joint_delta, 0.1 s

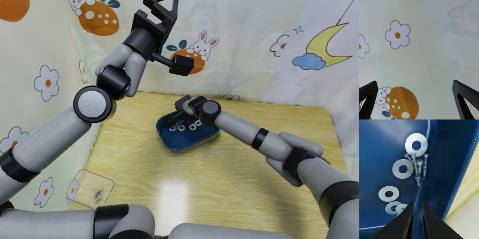R joints -41 8 -60 -84 -51 19 -70, 508 96 68, 26 14 -95, 72 62 29, 10. L joints 45 103 103 -141 9 17 -20, 454 143 547, 92 -39 8, 23 34 -91, 89. Camera 9 79 830, 53 4 -84, 8 -100 0

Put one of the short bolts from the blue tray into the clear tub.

R512481502536489493516499 L500500500500500500500499
